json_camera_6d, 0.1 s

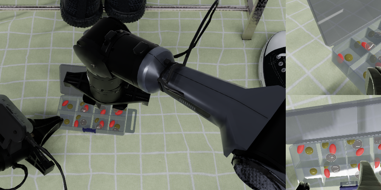R -63 14 713, -7 38 92, 97 23 -3, 26. L -164 53 725, 63 -37 69, 70 65 -29, 0. Camera 714, 2 -42 -91
{"right": {"position": [-0.063, 0.014, 0.713], "rotation": [0.223, -0.895, 0.386, 0.973, 0.231, -0.026], "gripper": 0.026}, "left": {"position": [-0.164, 0.053, 0.725], "rotation": [0.341, -0.663, -0.666, 0.699, 0.653, -0.292], "gripper": 0.000}}

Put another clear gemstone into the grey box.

{"right": {"position": [-0.020, 0.014, 0.708], "rotation": [0.297, -0.873, 0.386, 0.953, 0.298, -0.060], "gripper": 0.027}, "left": {"position": [-0.166, 0.054, 0.731], "rotation": [0.348, -0.675, -0.651, 0.707, 0.645, -0.291], "gripper": 0.000}}
